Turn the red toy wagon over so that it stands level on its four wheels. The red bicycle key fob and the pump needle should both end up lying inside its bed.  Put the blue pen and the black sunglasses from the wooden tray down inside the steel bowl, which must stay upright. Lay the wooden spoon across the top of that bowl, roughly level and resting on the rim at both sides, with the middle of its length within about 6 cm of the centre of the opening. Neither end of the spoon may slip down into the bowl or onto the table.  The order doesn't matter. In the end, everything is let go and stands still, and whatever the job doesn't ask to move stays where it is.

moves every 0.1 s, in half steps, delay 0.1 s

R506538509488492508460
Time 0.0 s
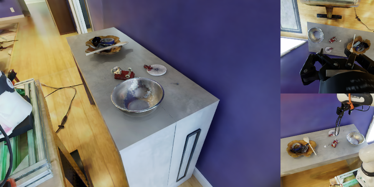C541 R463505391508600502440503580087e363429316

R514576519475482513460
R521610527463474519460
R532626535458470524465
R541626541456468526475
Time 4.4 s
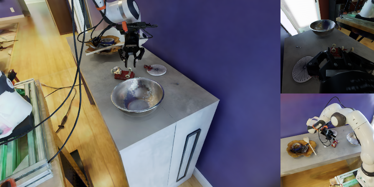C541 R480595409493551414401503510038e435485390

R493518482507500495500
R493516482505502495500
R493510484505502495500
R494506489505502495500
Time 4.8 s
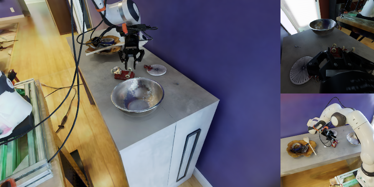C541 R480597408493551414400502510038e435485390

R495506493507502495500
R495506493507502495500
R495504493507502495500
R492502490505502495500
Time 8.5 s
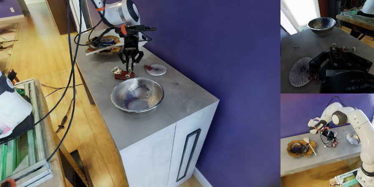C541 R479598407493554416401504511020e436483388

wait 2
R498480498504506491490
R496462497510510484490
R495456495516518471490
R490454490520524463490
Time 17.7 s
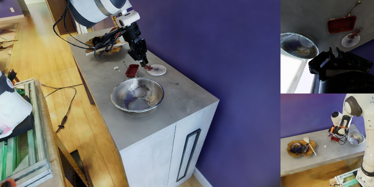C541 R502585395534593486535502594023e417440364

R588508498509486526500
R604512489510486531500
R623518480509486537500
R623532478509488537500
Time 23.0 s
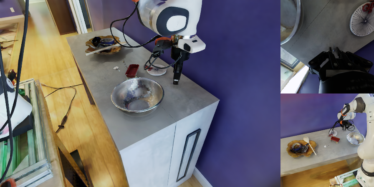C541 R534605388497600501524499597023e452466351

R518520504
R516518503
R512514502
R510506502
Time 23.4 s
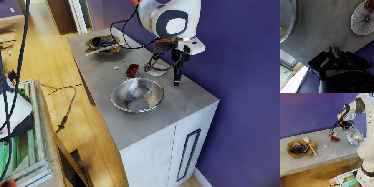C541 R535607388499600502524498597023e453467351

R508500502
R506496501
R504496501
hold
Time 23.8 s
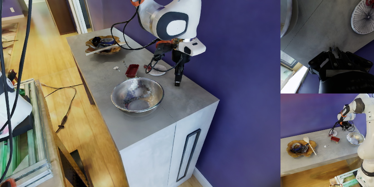C541 R536608388500600502524498597023e453468352

hold
R496500499
R496502499
R496500499
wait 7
R498498500498500502476
R500498500498500500476
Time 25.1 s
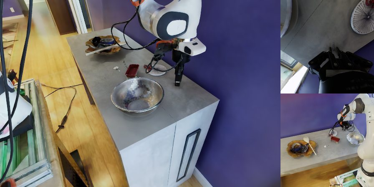C541 R536608388500600502524498597021e453468352

R500498500500500500480
R502498500500500500491
R500498498500500500494
R500500498500500500494
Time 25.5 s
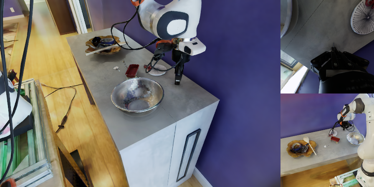C541 R536608388499600502523498597005e453467352

R500500498500500500494
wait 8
R498470502
R495440503
R468410516500474500494
R441386529500450500494
R410388541502432502494
R389398542502424502494
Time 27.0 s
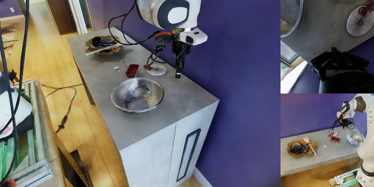C541 R535598392500600501512499599005e450462351

R382424537502418502494
R383446531502414502494
R384468527502412502494
R388482528502410500494
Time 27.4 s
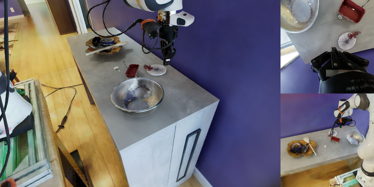C541 R521588400499600500473499596005e442452350

R391488533502410500494
R394490537504410499494
R396490540505410497494
R398490540507410497494
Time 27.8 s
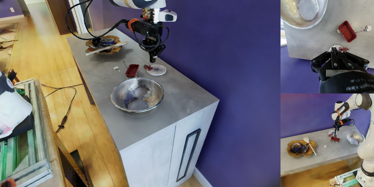C541 R504587408496600498431499572005e437447350

R402494539507412497494
R407500536507416497494
R420516530507424497494
R429532526507434497494
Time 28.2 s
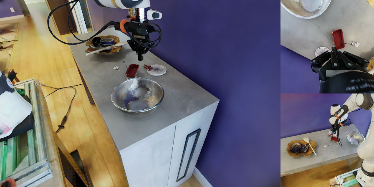C541 R492588413496600497410498543005e435445350

R450542516507452497494
R464550515509468498494
R479554514508482500494
R489556512508488500494
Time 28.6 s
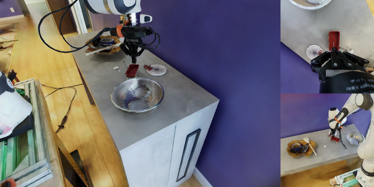C541 R485593415498600496403498523005e435446352

R496542509508492500494
R500526512507494497494e507512516
R501512515507494497494e500506512
R503504517507494497494
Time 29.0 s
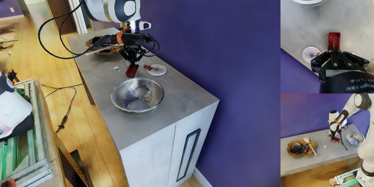C541 R484599414497600496402498521005e438449353

R502500519507494497494
R503500517509496498494
R501502513506496499494
R499502506
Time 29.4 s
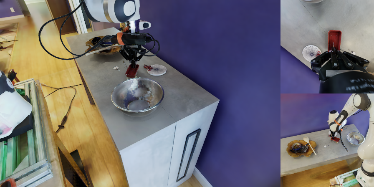C541 R484599416499600498402499519005e437449354

R495504503
R494504501
R494502499
R496502499
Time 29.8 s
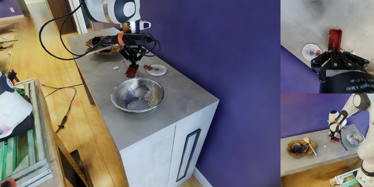C541 R484599417498600499402498518005e438449354

hold
hold
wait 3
R498498500500500500514
R498498500500500500508
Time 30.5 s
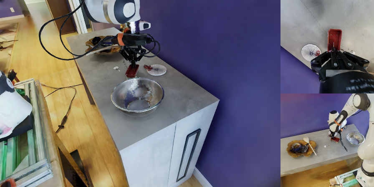C541 R484599416498600499402498518006e438449354

R498498500500500500507
hold
hold
hold
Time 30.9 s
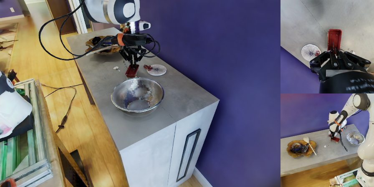C541 R484599416498600499402498518013e437449354

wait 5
R503464496500502500500
R507432495500506500500
R525418499500486500500
R537414499496464499500
R551436502494446499500
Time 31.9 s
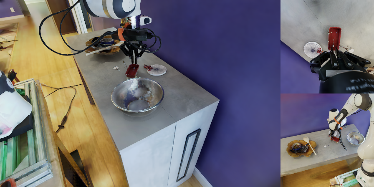C541 R486593418498600502401498516013e436447352

R562462509494436501500
R564494515496436501536
R568518518495440503536
R567548522495442503532
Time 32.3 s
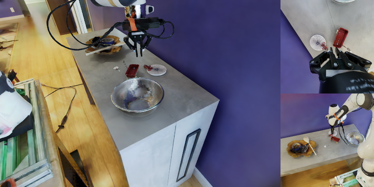C541 R492585419500600500401500486022e435445350

R568568524495444503523
R563572523497452504513
R557568520497460504500
R544548513497474504500
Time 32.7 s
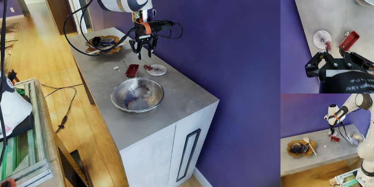C541 R499593422499600500409500458050e442452351

R535530507496486501500
R526516503496492501500
R520508500494496501500
R518506500494496501500
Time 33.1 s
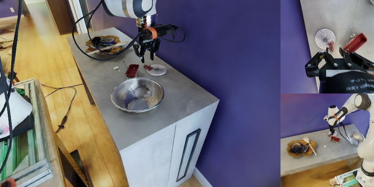C541 R501596423499600501411499454050e446456351

R516506499
R514508501
R510510500
R506508499
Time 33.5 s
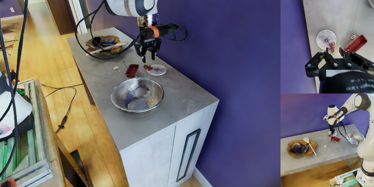C541 R503596423499600498412498452050e446458352

R502504500
hold
R498496500
R496496499
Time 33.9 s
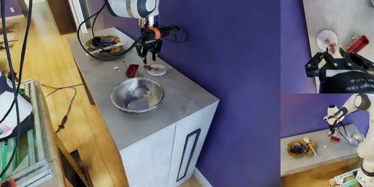C541 R504597423498600498412498452050e448459351

R498496498
R498496498
R498496498
R498496498
R498496498
R498496498
R498496498
R498496498
R498496498
R498496498
R496498497
R496498497
R496500497
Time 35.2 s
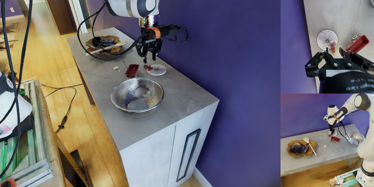C541 R504596423499600498412498452050e447459351

R496500497
R496500497
R496500497
hold
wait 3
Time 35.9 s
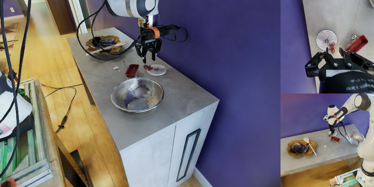C541 R503596423498600498412498452050e447458351

hold
R500518500502502498500
R500530500
R502534500502504498500
R505538507
R506540511
R507542516
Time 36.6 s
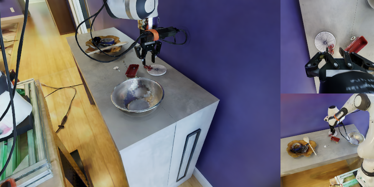C541 R503599421498600497411497454050e447459352

R507538516
R509536518
R510536519
R510538519
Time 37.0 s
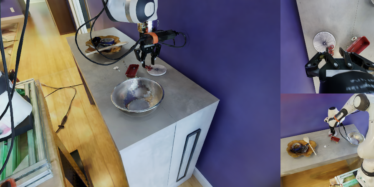C541 R502601421498600497411497454050e448460352

R512538519
R512534519
R514528519
R516524522
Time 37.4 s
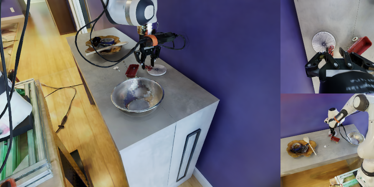C541 R501604420498600497411497454050e449461353

R516520522
R516520522
R514520519
R510516512
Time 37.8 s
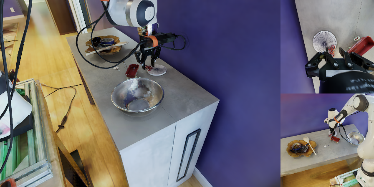C541 R503605422499600498411498454050e450463353

R507510507
R504502503
hold
R498496498
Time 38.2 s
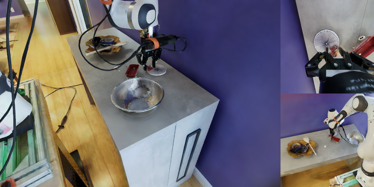C541 R504607423499600499411499454050e451465354

R496496497
R496496497
R496496497
R496496497
R496496497
R496496497
R496496497
R496496497
R496496497
R496496497
R496496497
R496496497
R496496497
R496496497
R496498497498500502460
R498498498498500502460
R498500498500500502460
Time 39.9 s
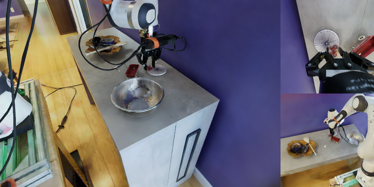C541 R504606423499600499411499454035e451465354

R498500498500500502464
R498500498500500502467
R498500498500500502467
R498500498500500502467
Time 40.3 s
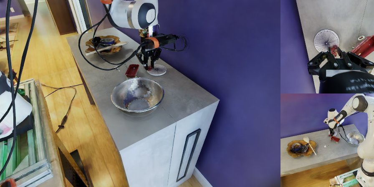C541 R504606423499600499411499454033e450464354

hold
hold
hold
hold
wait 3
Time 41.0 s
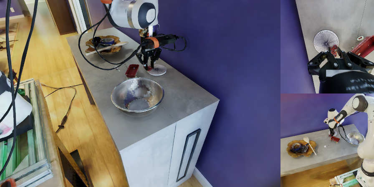C541 R503606423499600498411498454033e450464353

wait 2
R500476500
R498448500
R479418481500516498490
R461394461498534498490
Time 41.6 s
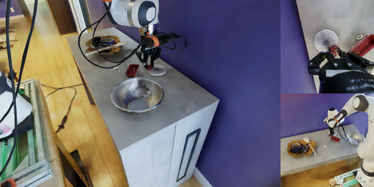C541 R503602424498600500410498456033e448461352

R439394438496550497490
R426400425495558497490
R415430417495566497490
R411456414496572497490
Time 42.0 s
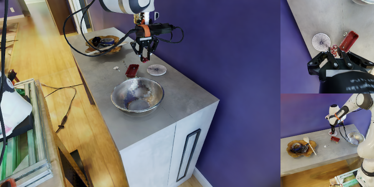C541 R497590418497600500403497475033e441451349

R420490422499568496490
R432512433501562494490
R452528447502550492490
R465534462504542493490
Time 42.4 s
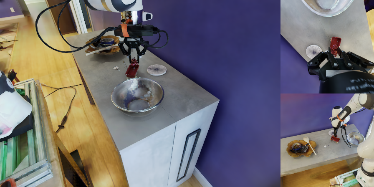C541 R483590406495600498401495509033e433442346

R484534480504528493490
R495534495502516492490
R505524503502510492490
R510516510502506492490
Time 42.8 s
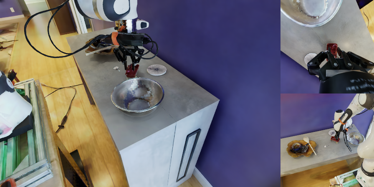C541 R480594402495600498402496520033e432442347

R512512513504504493490
R514510511503502495490
R514508511503502495490
R514508511503502495490
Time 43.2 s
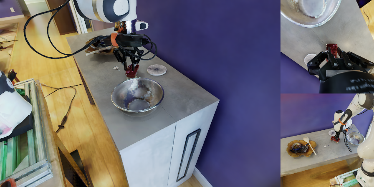C541 R480595403496600498402496521033e432442347

R512508509503502495490
R509508508
R505504505
R503502505
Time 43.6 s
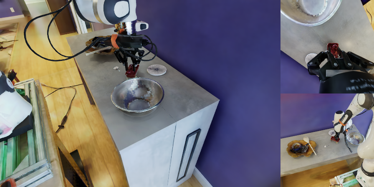C541 R481596403498600500402498522033e433443348

R504498503
R504498503
R504498501
hold
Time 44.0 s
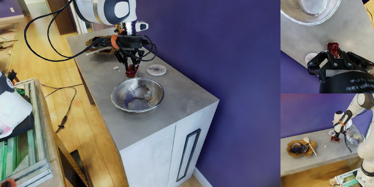C541 R481596404498600500402498522033e433443348

hold
hold
hold
R500500498498500502514
R500500498498500502509
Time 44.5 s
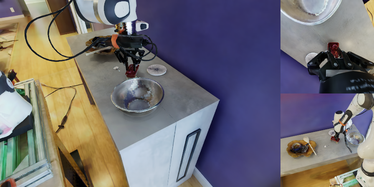C541 R481596404498600500402499522033e433443348

R498500498498500502509
hold
hold
hold
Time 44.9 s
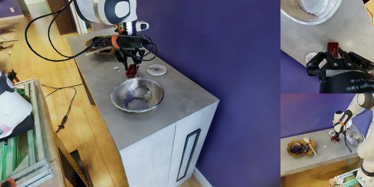C541 R481596404498600500402498522041e433443348

hold
hold
hold
hold
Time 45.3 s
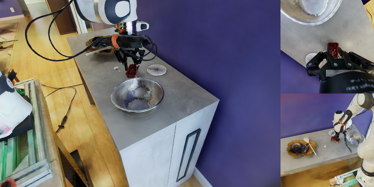C541 R481596403498600499402498522041e433443348

hold
R491464514502498498500
R482428527501496496500
R461408549501492494500
R447396559500490492500
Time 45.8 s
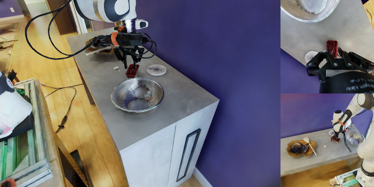C541 R480592408499600500402499520041e430441349

R431414567500486490500
R418440569500484488500
R404466578500482488486
R399482585499480485486
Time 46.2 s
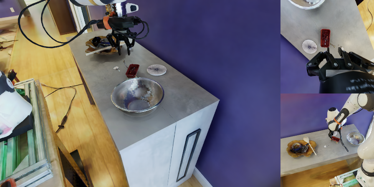C541 R472582420503600501401503513039e423437351

R399490592499478484490
R402492598501478484500
R407492603503478484500
R414494609503478484500
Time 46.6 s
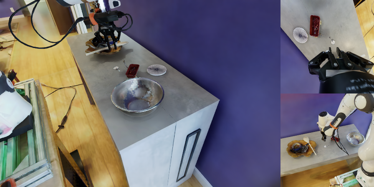C541 R454581437511599501401511499027e417437358

R417500614503478486500
R417504616501478486500
R418508618500478488500
R418510620500478488500
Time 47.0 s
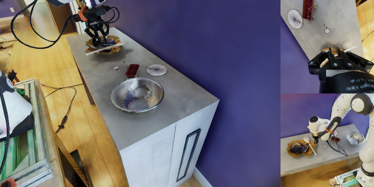C541 R439579454518598504403519487027e414439365

R418510622500478488500
R418512622500478488500
R418512620500478488500
R420512618500480488500
